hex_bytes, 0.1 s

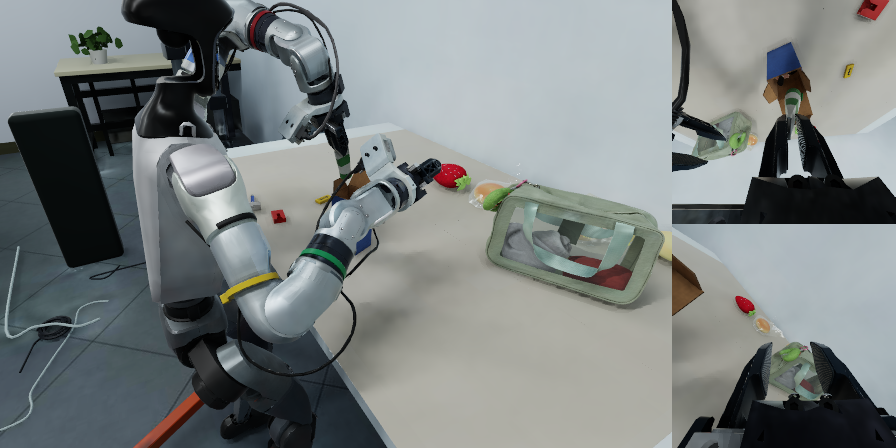R 155 266 637, 60 1 80, 57 -71 -42, 43. L 9 254 712, 26 93 27, -50 -11 86, 9. Camera 483, 0 50 86, 100 0 0

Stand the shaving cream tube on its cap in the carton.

80080080080080080076F7F47F083B8658347F5EDB
